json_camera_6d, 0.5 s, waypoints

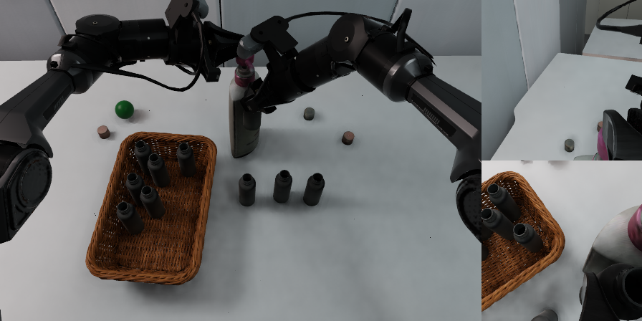R 23 -107 663, -56 17 81, 64 -53 56, 30. L 0 -187 627, 91 -12 41, 34 79 -52, 9. Camera 696, -1 -55 -84
{"right": {"position": [0.023, -0.107, 0.663], "rotation": [-0.528, -0.828, -0.191, 0.637, -0.534, 0.556], "gripper": 0.030}, "left": {"position": [0.000, -0.187, 0.627], "rotation": [0.256, -0.606, -0.753, 0.338, 0.786, -0.518], "gripper": 0.009}}

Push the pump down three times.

{"right": {"position": [0.023, -0.107, 0.663], "rotation": [-0.527, -0.828, -0.194, 0.636, -0.535, 0.556], "gripper": 0.020}, "left": {"position": [-0.001, -0.167, 0.659], "rotation": [0.279, -0.639, -0.717, 0.344, 0.763, -0.546], "gripper": 0.009}}
